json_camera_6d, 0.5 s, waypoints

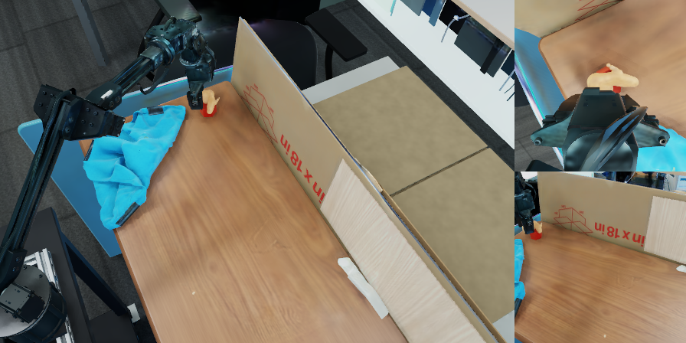R -123 -155 892, 1 55 84, 9 83 -55, 39. Camera 704, 0 -55 -84
{"arm": {"position": [-0.123, -0.155, 0.892], "rotation": [0.996, -0.083, 0.046, 0.095, 0.833, -0.546], "gripper": 0.039}}

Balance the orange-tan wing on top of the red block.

{"arm": {"position": [-0.132, -0.171, 0.837], "rotation": [0.996, -0.081, 0.045, 0.093, 0.833, -0.545], "gripper": 0.051}}
